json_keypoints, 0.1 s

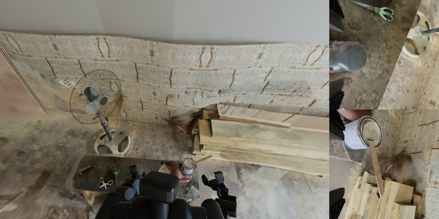R 375 -344 217, 79 20 -58, 25 -97 2, 82. L 333 238 165, 52 25 -82, 43 -90 0, 82. Camera -101 -29 1443, 68 4 -73, 6 -100 0
{"right": {"points": [279.6, -368.0, 285.9, 361.9, -294.7, 216.0, 387.7, -393.8, 217.6]}, "left": {"points": [270.3, 208.6, 262.9, 354.8, 191.8, 164.9, 310.5, 284.2, 164.5]}}

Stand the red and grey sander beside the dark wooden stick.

{"left": {"points": [269.1, 200.8, 260.1, 354.0, 186.2, 162.1, 307.2, 277.3, 161.6]}}
